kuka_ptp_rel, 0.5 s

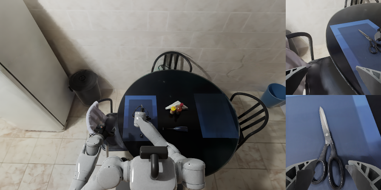R joints -61 -101 50 -78 75 41 -86, 487 59 59, 49 -7 -87, -14 -99 1, 52. L joints 141 -46 -123 -132 -47 34 -7, 361 315 154, 79 -20 -58, -26 -96 -2, 79. Camera -139 45 1331, 56 1 -83, 2 -100 0

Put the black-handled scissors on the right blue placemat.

R: PTP_REL {A1 0.86, A2 -1.04, A3 -0.06, A4 2.02, A5 -0.31, A6 -0.81, A7 0.17}
R: GRIP(51.7)
